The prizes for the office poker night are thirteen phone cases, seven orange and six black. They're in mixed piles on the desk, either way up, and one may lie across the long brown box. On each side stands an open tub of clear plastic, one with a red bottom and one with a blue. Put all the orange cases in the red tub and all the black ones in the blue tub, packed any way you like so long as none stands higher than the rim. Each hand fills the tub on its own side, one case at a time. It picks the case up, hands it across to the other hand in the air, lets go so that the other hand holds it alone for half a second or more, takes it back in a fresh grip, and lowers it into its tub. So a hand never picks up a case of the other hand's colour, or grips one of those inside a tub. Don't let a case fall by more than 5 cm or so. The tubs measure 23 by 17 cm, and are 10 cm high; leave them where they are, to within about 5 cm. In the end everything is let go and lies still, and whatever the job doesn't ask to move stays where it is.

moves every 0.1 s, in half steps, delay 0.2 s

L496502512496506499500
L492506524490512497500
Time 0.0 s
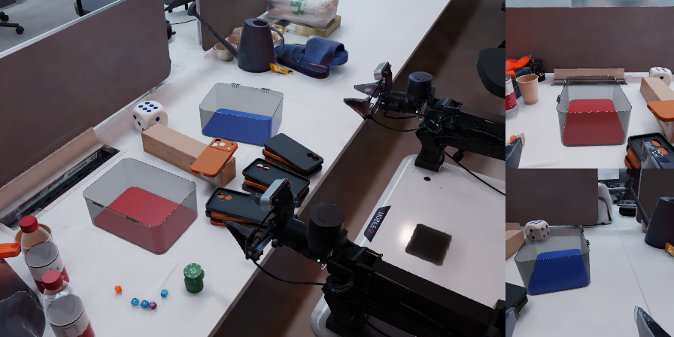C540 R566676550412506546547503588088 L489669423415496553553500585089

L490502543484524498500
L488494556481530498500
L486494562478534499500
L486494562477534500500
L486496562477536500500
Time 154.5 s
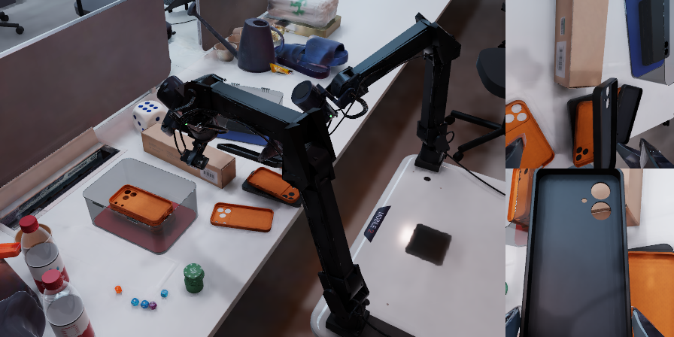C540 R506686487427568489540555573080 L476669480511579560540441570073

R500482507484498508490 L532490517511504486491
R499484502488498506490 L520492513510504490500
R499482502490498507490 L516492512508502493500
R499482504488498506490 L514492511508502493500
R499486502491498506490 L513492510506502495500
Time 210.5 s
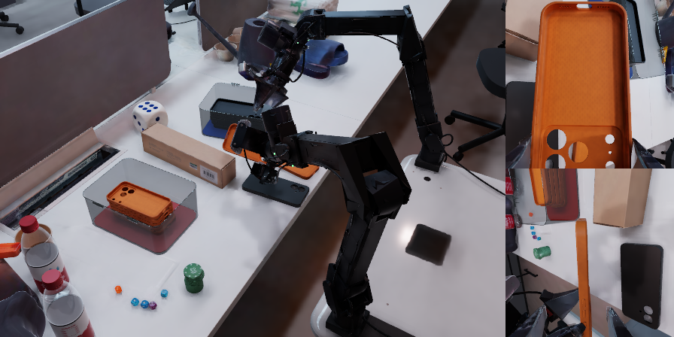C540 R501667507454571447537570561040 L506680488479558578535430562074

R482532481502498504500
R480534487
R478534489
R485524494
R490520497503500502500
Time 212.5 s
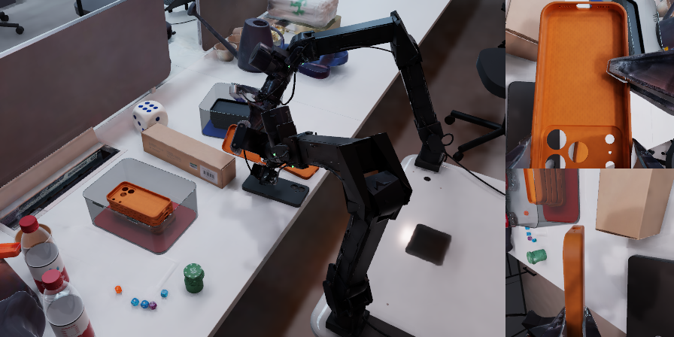C540 R496678498453570446534571562010 L505681487479558578535430562074

R498498509 L502498501500500500511
R497498508
R496498505
R498500506
R498500506
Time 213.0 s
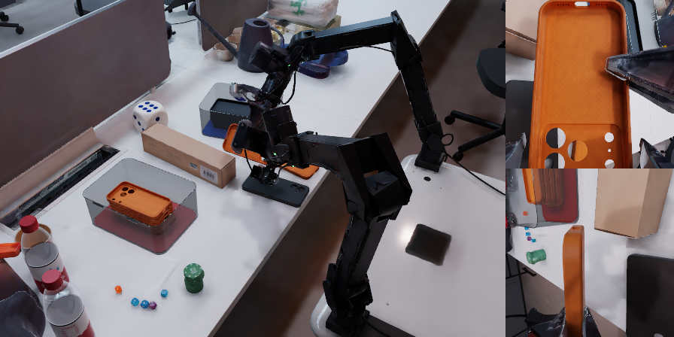C540 R496677499454570446535570562010 L506680488479558579535429562087

R496500505
R496500505
R498500506
R498500506
R496500505
R496500505
R498500506
R498500506
R496500505
R496500505
R498500506 L495502504500502497500
R498500506 L490502507498504496500
R496500505 L487506510498508493500
R496500505 L490508513496510492500
R498500506 L494508511498508493500
R498500506 L497506508499508494500
R496500505 L500504503500506497474
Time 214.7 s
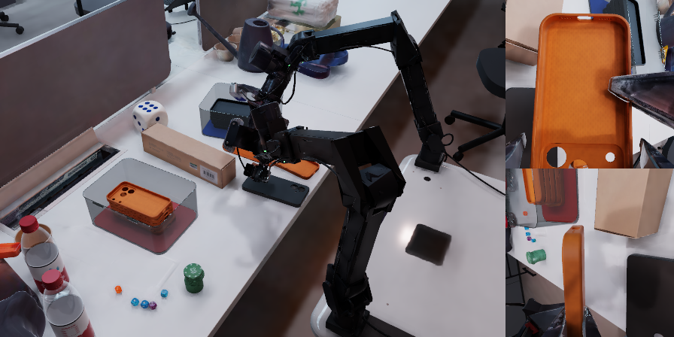C540 R496677499454570446535570562010 L502681490484560578533429562087

R496500505 L503502502498504499474
R498500506 L504502501500504500485
R497500508 L504504501499502502488
R495500506 L504504501500502500488
R495500506 L503504500500502500488
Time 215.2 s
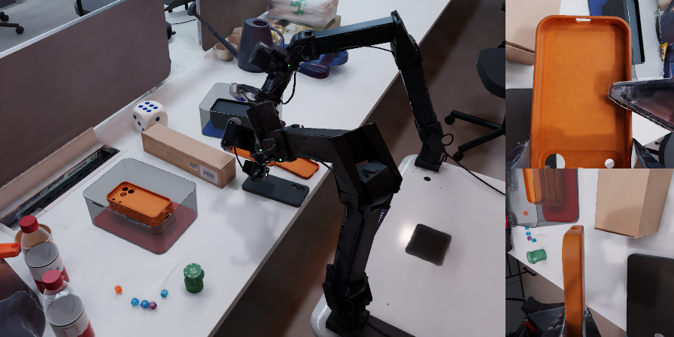C540 R496677499454570446535570562015 L502680490486560579533428561074

R497500508503500502540 L504504501
R498500506503500502540 L504504501
R498500506502500501530 L503504500
R496500505502500501510 L504504501
R507484518502500501540 L492490497492502504490
R518470529502500501539 L482476491487502508490
R535462534508500503524 L462480481483502510490
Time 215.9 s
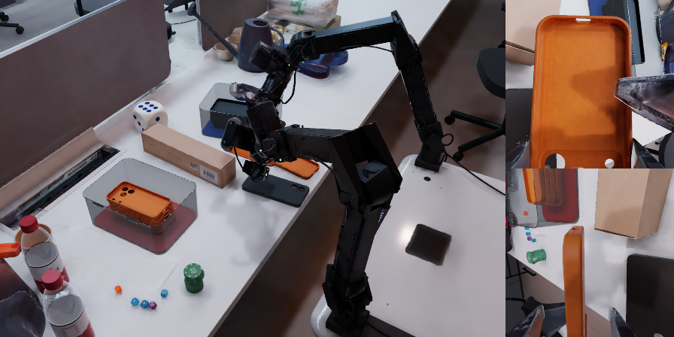C540 R496677499454571446534570562064 L501680490486561578533429562074

R543464532513502502506 L449496474480502510490
R538494513520502500500 L441512469477502510490
R526522499523504500500 L438514469476502512490
R517536490526504499500 L434514468476502512490
R506524495519504502500 L454512478484504508490
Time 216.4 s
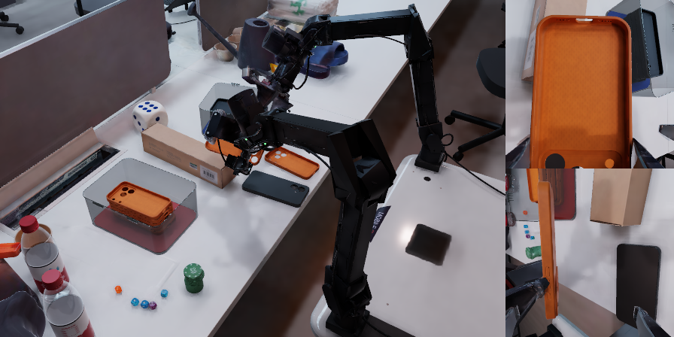C540 R505671503453575453535565568087 L488677485480571568538442572074

R510530490526506502500 L455512476484504508490
R519548482536508502500 L446512475481504508490
R516540482529506502500 L456510479485502506490
R514538485530508503500 L455512476484502508490
R515546486538510506500 L446510475481504508490
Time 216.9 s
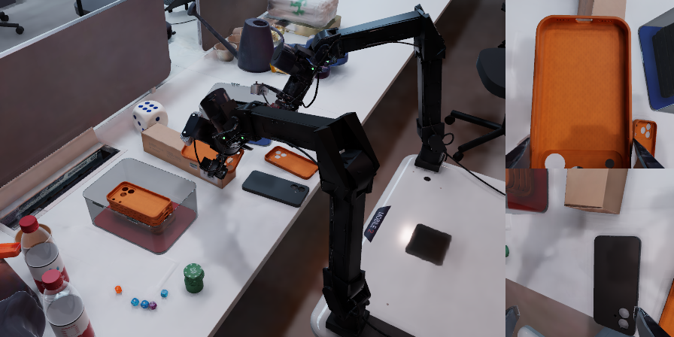C540 R510680497453583469535549580087 L474679478474577558541454579074

R512538487532508504500 L456508479484502508490
R514538485532508504500 L455510476484502508490
R517544488538512506500 L448512476482504507490
R516536489530508503500 L454510478485502506490
R512532491528508503500 L460512477485502506490
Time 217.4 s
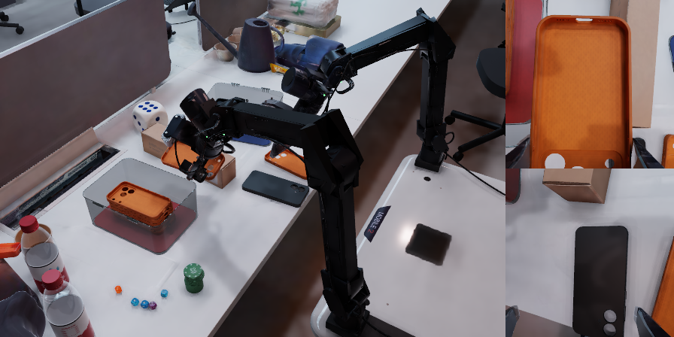C540 R516691491451587495537526589087 L461681473469583547544468584074

R510540493532512504500 L457508480485504506490
R518546486533510502500 L446510475483502510490
R516538489529508502500 L443512472481502508490
R507532500525510504500 L445512474481502508490
R507532500523508502500 L446512475481502508490
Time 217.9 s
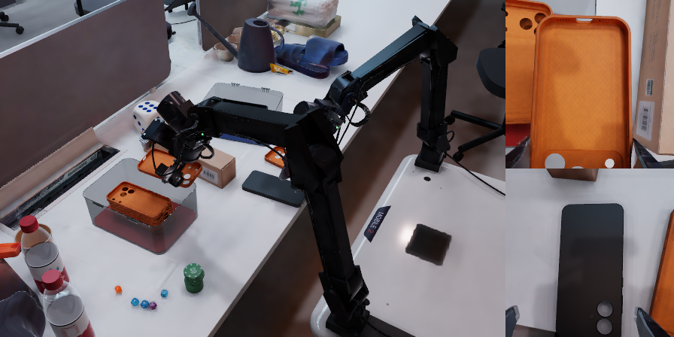C540 R520698486450586512539510591087 L449682468464585538545480587074

R506532502520506503500 L448516473481502508490
R504530505515506504500 L449522474482502507490
R501524508512506504500 L455536476485502506490
R498520509510506503500 L462546481486502505490
R497518508509504502500 L473546490491502506490
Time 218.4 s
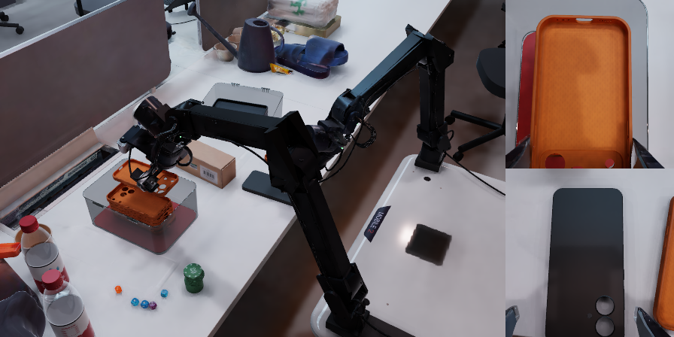C540 R522704485450584522541501591087 L437686462459587527546494589074

R498518509509504502500 L484544495495502504490
R497518510508504503500 L490534500
R497518510508502503500 L494528501
R497512510508502503500 L497518500
R497506510506502502500 L499508502
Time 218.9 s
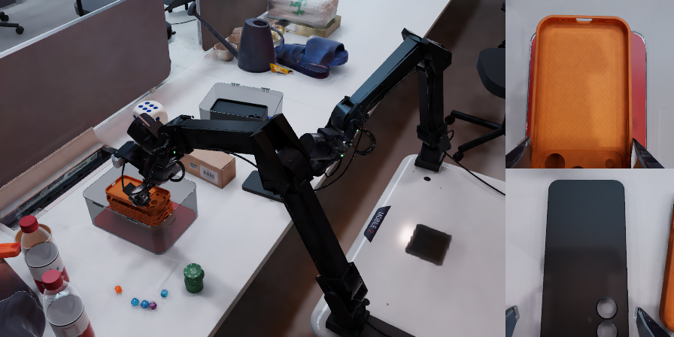C540 R522708484450584523542500591087 L433695460458587524546498589074

R499504512506504502500 L499504502499502502515
R499504512506504502500 L502504501500500500515
R499504512507502500500 L502504501500500500510
R497504510506502502500 L503504500
R499504512506502502500 L503482500
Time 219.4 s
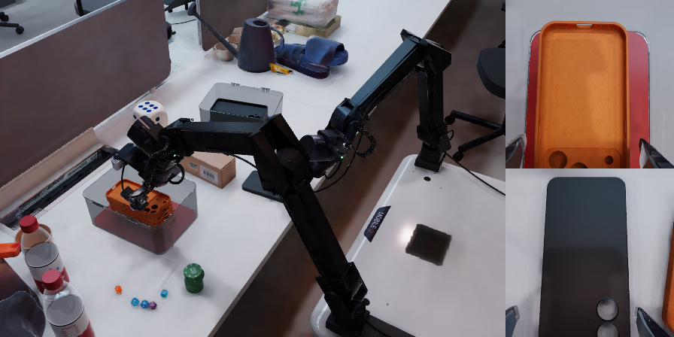C540 R522708484450583523542500591087 L433696460457587524546499589087

R499504512506502502500 L502464501
R497502510507504500500 L502456501
R497500510506504502500 L506466499
R497502510506502502500 L507474498
R499502512507502500500 L507476498
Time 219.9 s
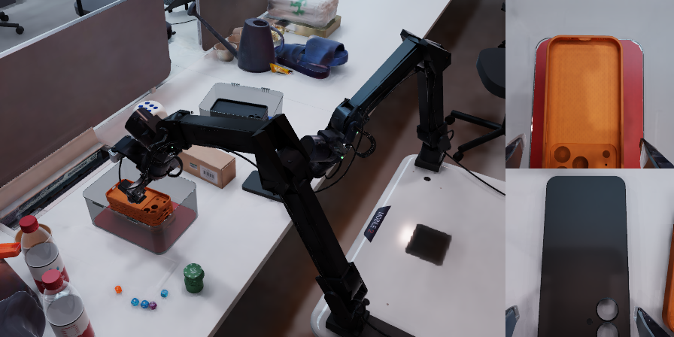C540 R522709484450583523542500591087 L432690461457587524546499589087

R499502512506502502500 L506478499
R499502512506504502500 L506482499
R497502510506504502500 L504482501
R497500510506502502500 L504480501
R497500510506502502500 L504482501
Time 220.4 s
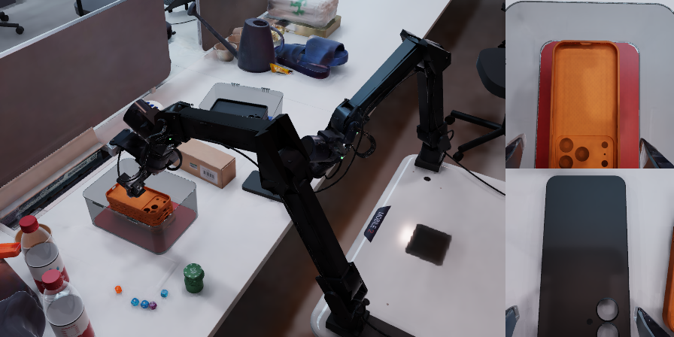C540 R522709484450584523542500591088 L432685460457587524546499589087

R497500510506502502500 L506490499
R497500510506502502500 L506496499
R497500510506502502500 L504498501
R498502509506502502500
R498502509506502502500
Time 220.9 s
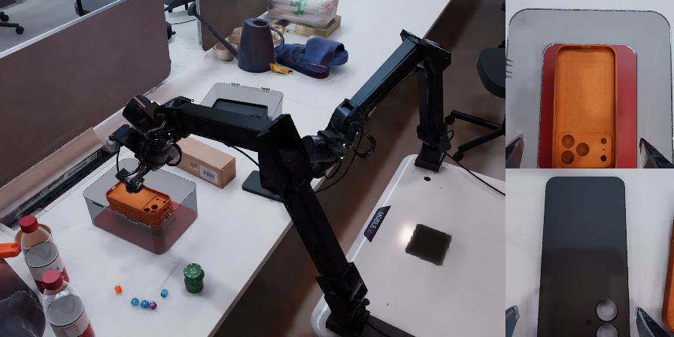C540 R522709485450583523542500591088 L432683460457587524546499589087

R498500509504502501500
R500502507
R500502507
R500502507
R500502507
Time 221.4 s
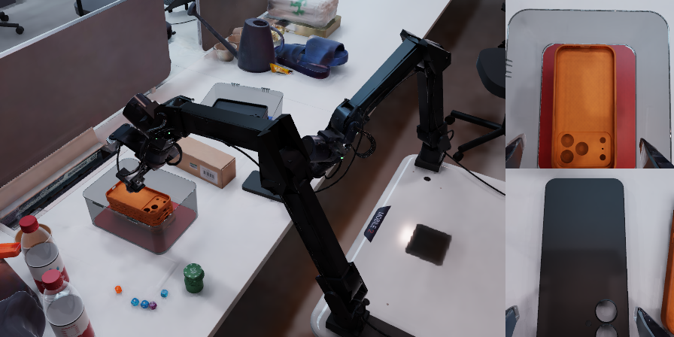C540 R522709485450583524542500591088 L433683461457587524547499588087

R500502507
R500502507
R501502506
R500502503
hold
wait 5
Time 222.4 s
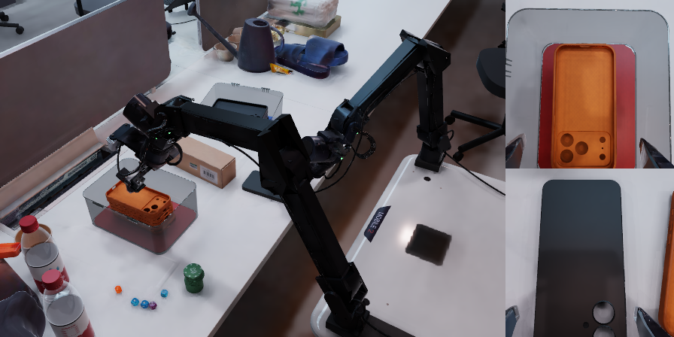C540 R522709485450583525543499590088 L433683461457587524547499588087

hold
R499508502 L517496508505502494500
R499516502 L534490515508504489500
R499520502500500503500 L549486524514506481500
R500522500 L558484529517506478500
R498520499 L563484529516506475500
R498518499499500504500 L563482529518508476500
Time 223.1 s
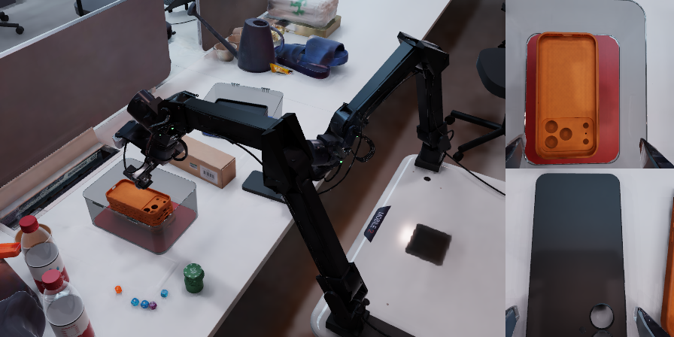C540 R522713486449582526543498590088 L442680465468589532548487587087

R498512499 L563480529518508476500
R497504498 L561482528518506476500
R497500498499498502480 L563484529516506475500
R500500497500498500480 L564484531518506476500
R501484498500498500487 L566484529516506475500
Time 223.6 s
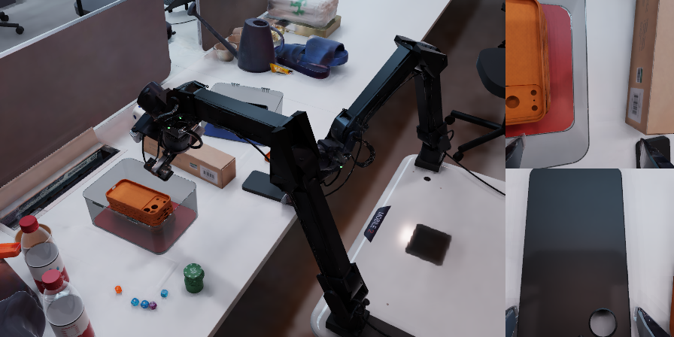C540 R522715486448581526543499590081 L454676471484589543548469582087

R501468498500500500487 L564482531519508474500
R498442499499500502487 L560484527516508475500
R497422498495500504490 L554484525515506476500
R498432499 L543488520512504481500
R490442503481500508490 L544488521513504482500
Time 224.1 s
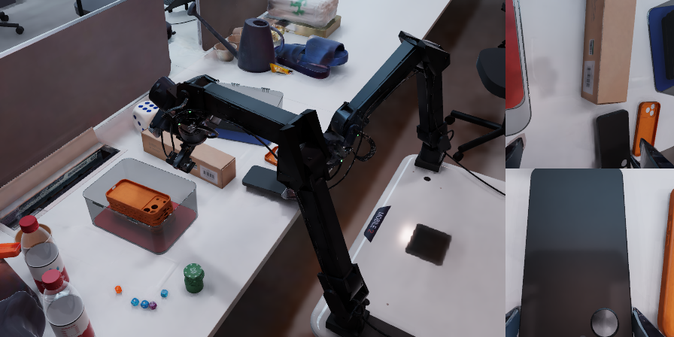C540 R522706486448581526543499590081 L467672477501584554545451575087

R480446507468502513490 L549488522514506481500
R470446507460502520490 L548484523516506482460
R468454503458502523490 L540484523515506484460
R468460499456500522490 L534486521511504486472
R467456498454500521490 L536488519511504486491
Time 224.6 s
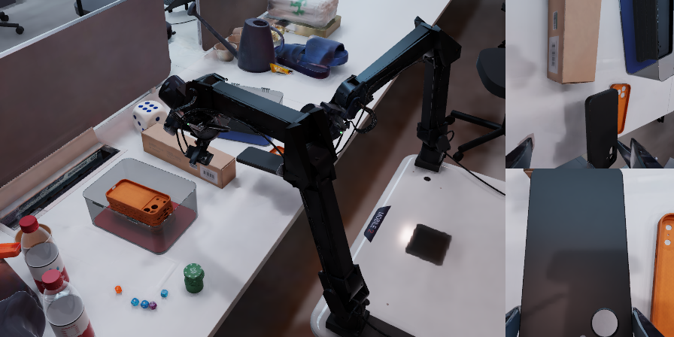C540 R517694490440579511545522586081 L477668481513578561539439569054

R467454498456500522490 L529492514510504487500
R471458496462500521490 L519492512509504492500
R478464493468500519490 L513496510506502495500
R480468493474498515490 L511496508506502495500
R482470494478498513490 L511494508506502495500
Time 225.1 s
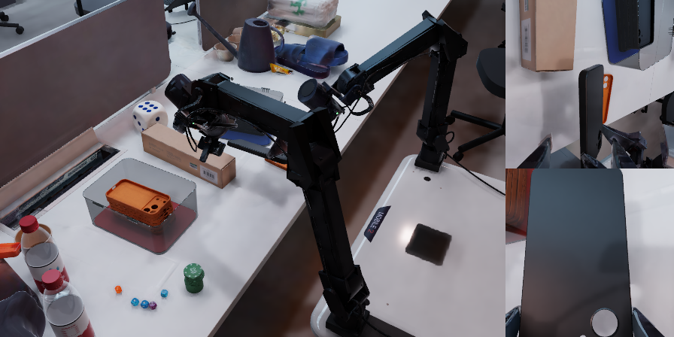C540 R511687492429570493543551574081 L482667483519574564536434566046

R485472494479498512490 L510494507506502495500
R488474493482498511490 L511496506504502495500
R490476493484496511490 L510496507504502495500
R490476493484496511490 L514496508505504494500
R488474493482498511490 L516494509508504493500
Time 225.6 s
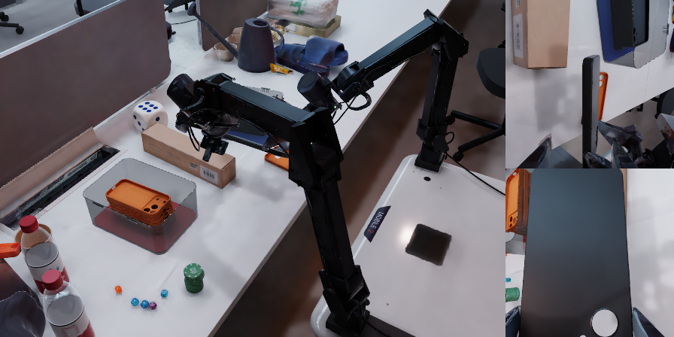C540 R508684492425565485541562567081 L484666484520573566535432565046

R490478493486498509490 L514494508506504495500
R494482491491496508490 L508496506
R497484490495496506490 L505498504
R496484492496496505490 L505498504
R496486492496496505490 L505498504
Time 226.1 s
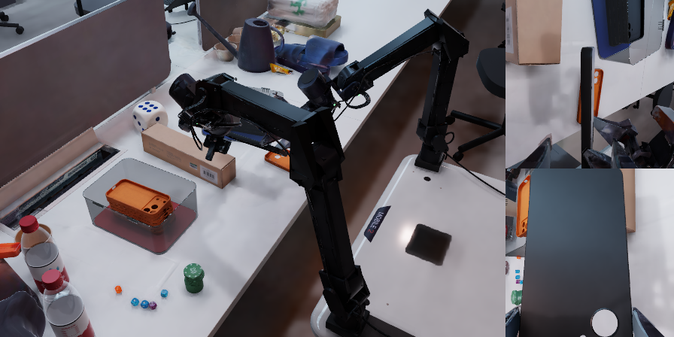C540 R507683493423562482540567563081 L485666485522571567534430563046

R496486492496496505490 L503496502
R497486490496496505490 L503496502
R497486490496496505490 L503498502
R496486492496496505490 L505498504
R496486492496496505490 L505498504
R497484490496496505490 L502498504
R497486490496496505490 L502496504
R496486492496496505490 L503498502
R496484492496496505490 L505498504
R497484490496496505490 L505498504
R497486490496496505490 L502498504
R497486490496496505490 L503498502
R498490496498498503490 L508512516502502497488
R497498500499500502490 L513528530504502495488
R497496500 L514534535504502495494
R497494498 L509534532
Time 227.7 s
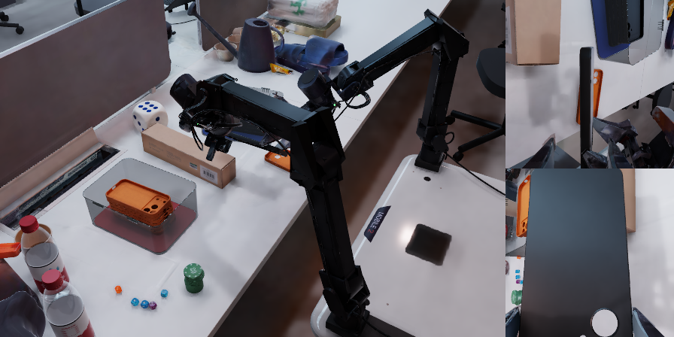C540 R507683493423562483540567563081 L487668488523570567534430562035

R498494496 L507532530
R498494496 L507530528
R496494495 L504522518
R496494495 L502518514
R496494495 L502518514
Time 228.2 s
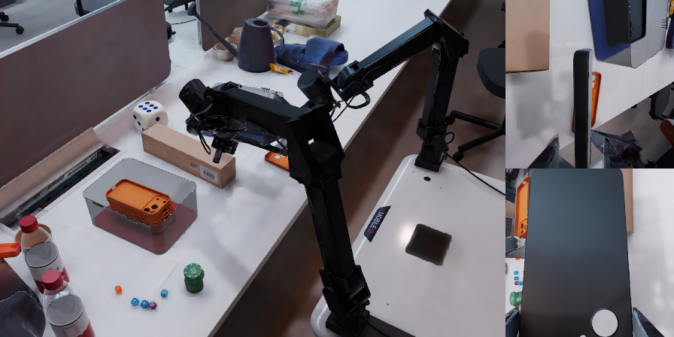C540 R507683493423562483540567563081 L489674493524570568533429562034

R496492495 L505520516
R496492495 L504520515
R496492495 L502514511
R496492495 L502516511
R496492495 L503516512
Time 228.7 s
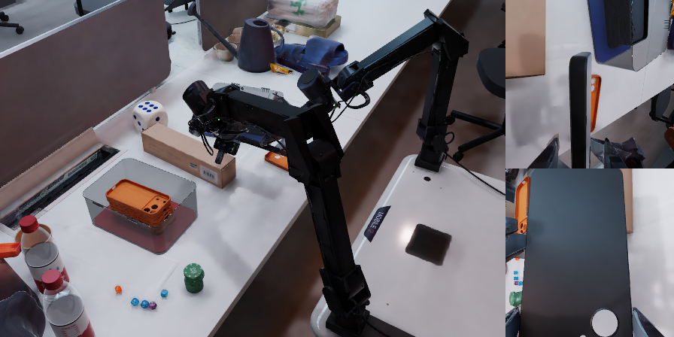C540 R507683493424562483540567563081 L490676495524570568533429562034

R498492496 L503516510
R498494496 L501510506502500497465
R498494496 L500508503502500497465
R498494496 L500506503501502498480
R499496494 L500504503501502498488
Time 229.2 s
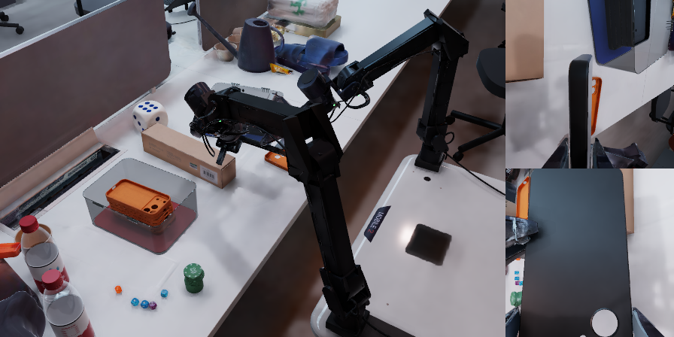C540 R507683493423562483540567562081 L490678497524570568533429562013

R499494494 L502504501501502498488
R498494496 L502504501501502498488
R499494494499498502514 L500502500
R499494494499498502508 L498500499
R499496494499498502506
R501496496
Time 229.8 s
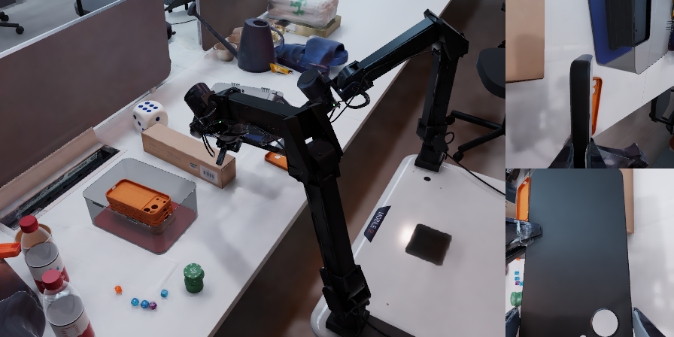C540 R507683493423562483540567562087 L490678496524570568533429562012

R501496496
R501496496
R501498496
R501496496
R501496496
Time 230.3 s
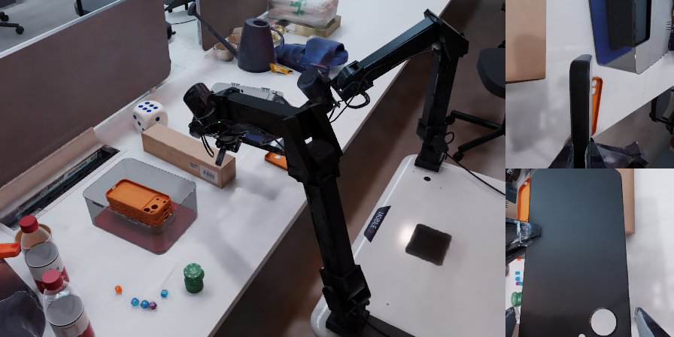C540 R507683493423562483540567562087 L490678496524569568533428561012

R501498496
R501498496
R501496496
R501498496
R501498496
R501496496
R501498496
R501498496
R496498499497496498500
R492498501496494495500
R488502503495490494500
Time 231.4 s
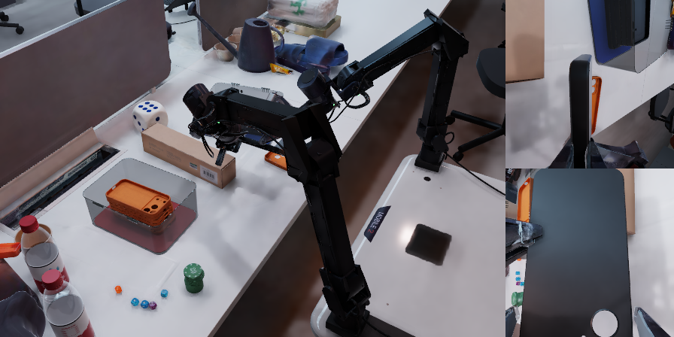C540 R506682493423561482540568562087 L490678496525569568533428561012

R486504505494488491500
R490504503496490492500
R494504501496492492500
R500504497498492496480
R502504497500494497480
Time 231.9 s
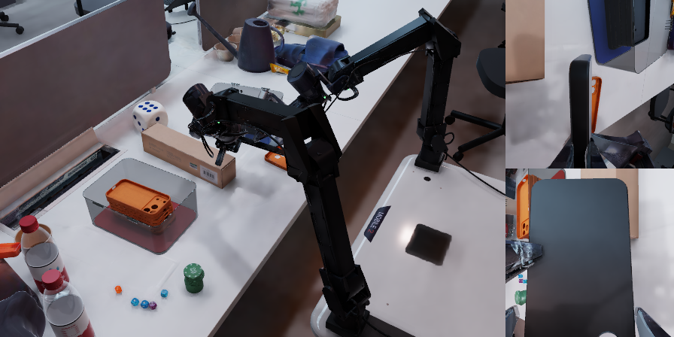C540 R503682495427564476541568561088 L490678496525569568533428561012

R502500494500496500487
R502500494500496500487
R501500496500496500487
R502500494 L500500500500500500538
R502500494 L501498498500500500538
R501500496 L501500498500500500529
R501500496 L500500500500498500509
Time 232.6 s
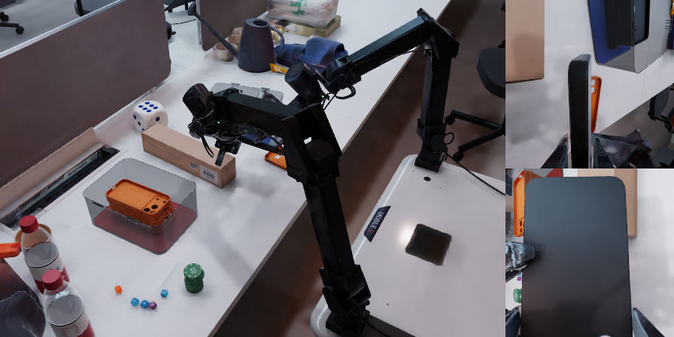C540 R503683495428565476541568561081 L490678496525569568533428561040

R502476501507494498490 L493484482500498500540
R501452508514492495490 L487466468500498500539
R496454532520490493490 L500462460496498509525
R499472554526490489490 L518466463492498521506
R498498566524492488490 L522488481491500518500
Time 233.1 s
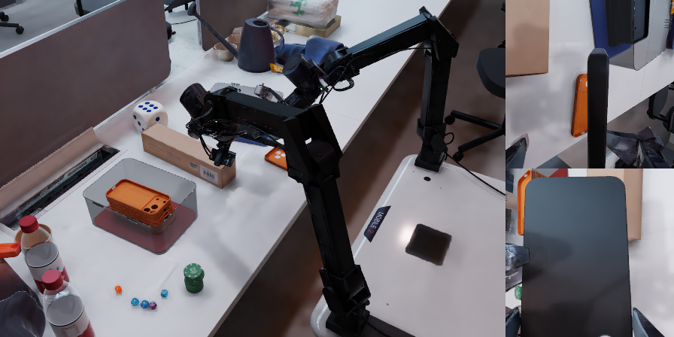C540 R502675497430568477539563567081 L489674492524569568533428562087

R499512564522492487490 L512504494493498512500
R495516566521490488490 L506514499494496508500
R495516571522490491490 L506510505494496511500
R495514556516490492490 L504504505497496510500
R495514556516490492490 L503504502497496508500
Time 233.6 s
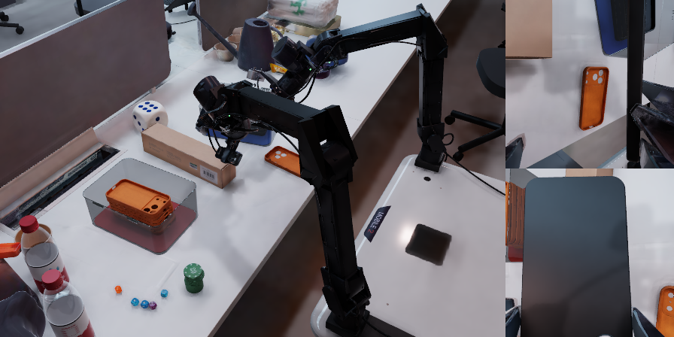C540 R500676514437576487540547578081 L494674491518575564540435565087

R493514562519488492490 L503506502497496508500
R495512554516488492490 L502506504497496508500
R496512552516490492490 L516514512494494515500
R495512554516490492490 L530524517490494523500
R493514560516490492490 L538528523491494526500
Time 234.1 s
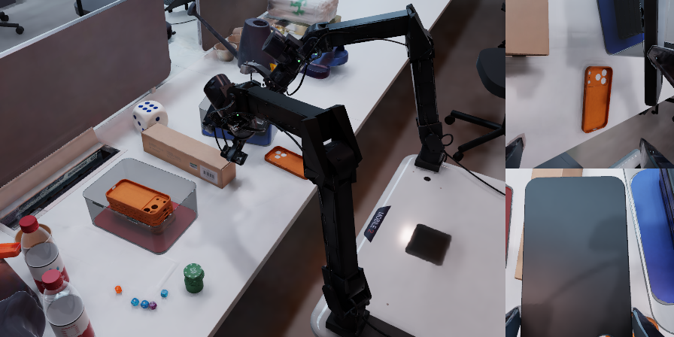C540 R497679529442581494538534586081 L497676492513578561543440567087

R496514562516492492490 L530528523491492526500
R497514565519492492490 L526526522490490527500
R496512562519492492490 L529526522490492527500
R494512558517490490490 L532528521490492527500
R495512561517490490490 L530532523490490527500
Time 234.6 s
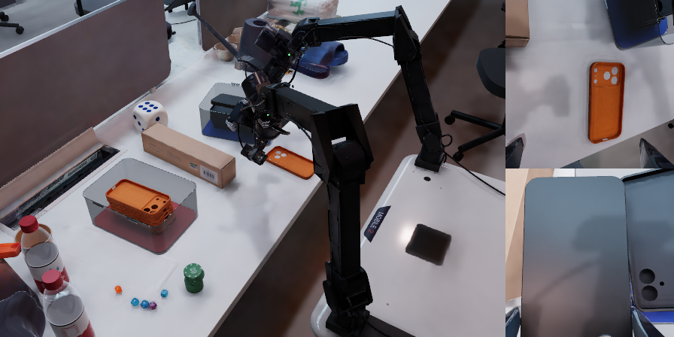C540 R495682546447585503535519592081 L510684498496584554554457572087

R496516559517490490490 L529534522490490527500
R496518559517492490490 L529534522490490527500
R496528555516492492490 L527532520490490527500
R497536550515492494490 L529530522491490526500
R497542538511494496490 L528526523491490526500
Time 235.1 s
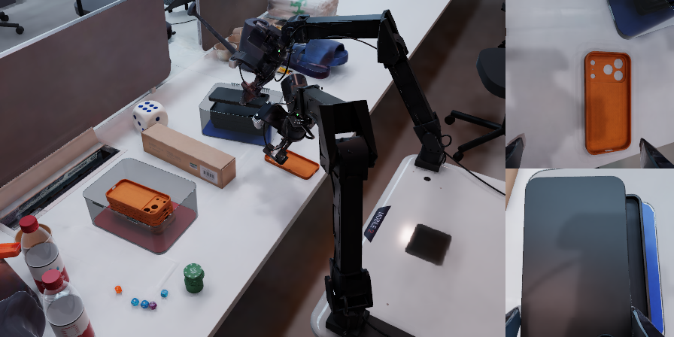C540 R493687560452587511531505595081 L521693503479587545560475576087

R495542526507496498490 L528526523491490528500
R497536510 L524524518491492526500
R499530504 L522522514492492524500
R500516500 L512520511493492522500
R498506499 L510520507493492520500
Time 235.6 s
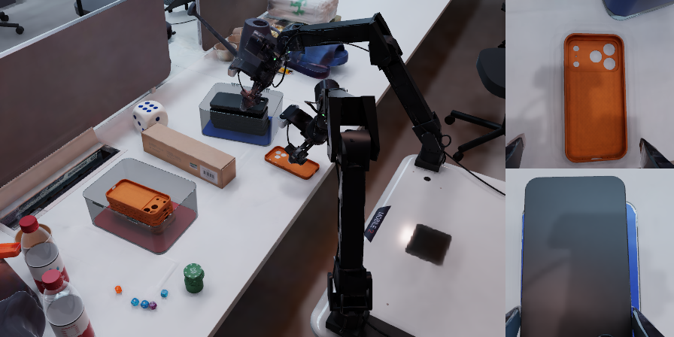C540 R493696565454588514529501596081 L531700509465585538562491578087

R500502500500498500514 L504520505495492516500
R501502498501498498508 L502520504496492515500
R501502498501498498506 L498516503499494512500
L494512501500494510500
R501478498 L490506500501494508500
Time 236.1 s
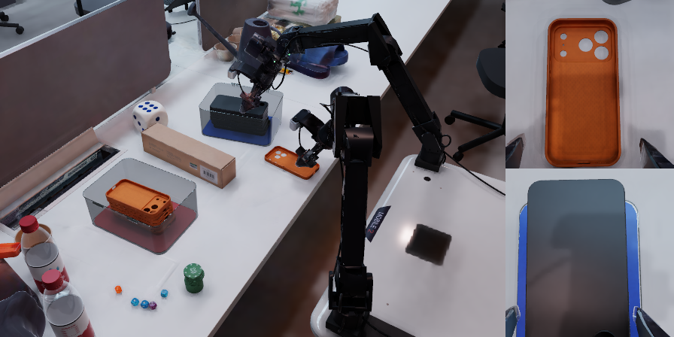C540 R492696565454588514529500596087 L535706511458584534561498579087

R502462497 L489506502501494508500
R504458495 L490504500501496508500
R506470495 L490502500502496507500
R506476495 L490500500502496507500
R506480495 L488502499501496506500
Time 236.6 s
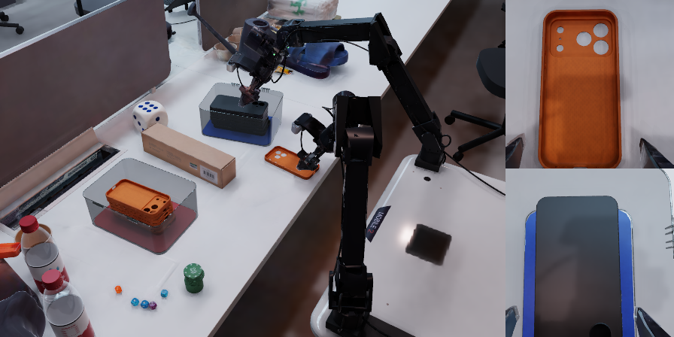C540 R492689566453587515529500596087 L535708511457584534561499579087

R506484495 L488502499501496506500
R505488494 L488502499501496506500
R505490494 L487502498501496506500
R504490495 L488502496501496506500
R504488495 L490502497501496506500
